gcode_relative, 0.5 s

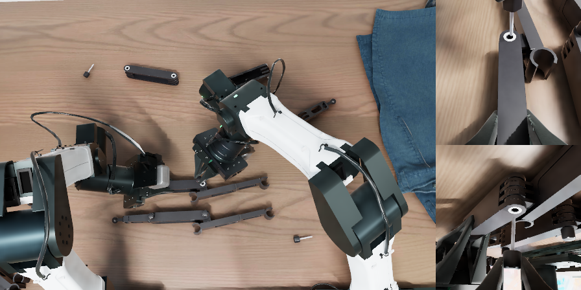R 258 66 83, -36 50 -79, -79 -62 -3, 12. L 255 142 25, 1 -81 -59, -100 -2 0, 19. Camera 30 19 907, 34 1 -94, -2 -100 -2

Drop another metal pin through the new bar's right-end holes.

T1 G91 G1 X0.2 Y-1.7 Z-1.9 A1.4 B-0.5 C0.1 S8.5
T2 G91 G1 X0.0 Y0.0 Z0.0 A0.0 B0.0 C0.0 S11.1
